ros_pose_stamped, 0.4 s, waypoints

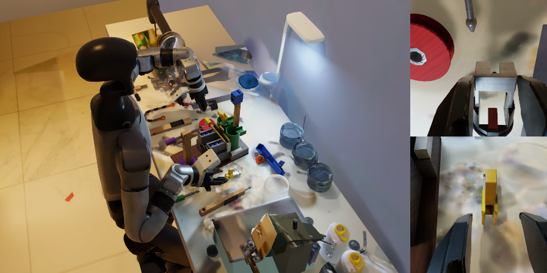R 251 -103 32, 85 10 -52, 11 -99 -1, 33. L 289 192 46, 21 -3 -98, 4 100 -2, 28. Camera -43 -771 1028, 22 63 -75, 94 -33 0
right_pose: {position: {x: 0.2508, y: -0.1033, z: 0.0316}, orientation: {x: -0.870, y: -0.047, z: -0.489, w: 0.030}}
right_gripper: {position: 0.0333}
left_pose: {position: {x: 0.2886, y: 0.1922, z: 0.0455}, orientation: {x: 0.017, y: 0.994, z: -0.012, w: 0.104}}
left_gripper: {position: 0.0278}

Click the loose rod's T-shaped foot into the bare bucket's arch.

right_pose: {position: {x: 0.2514, y: -0.0945, z: 0.0276}, orientation: {x: -0.890, y: -0.007, z: -0.456, w: 0.007}}
left_pose: {position: {x: 0.2885, y: 0.1920, z: 0.0455}, orientation: {x: 0.017, y: 0.994, z: -0.013, w: 0.105}}
left_gripper: {position: 0.0000}
